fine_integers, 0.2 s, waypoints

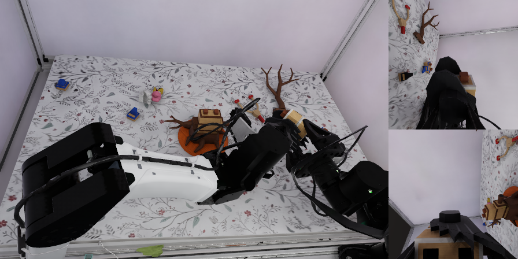R 245 -156 232, 97 23 -2, -6 17 -98, 74. L 239 -102 247, 70 -70 -16, 5 -17 98, 29. Camera -122 206 699, 62 -18 -77, -10 -98 15
24533,-15601,23156,-12035,11480,-8909,7444,23871,-10228,24733,16643,6078,6411,2926

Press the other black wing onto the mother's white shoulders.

24276,-15072,23260,-12087,11301,-8687,6144,24294,-10412,24417,16655,6102,6432,1746
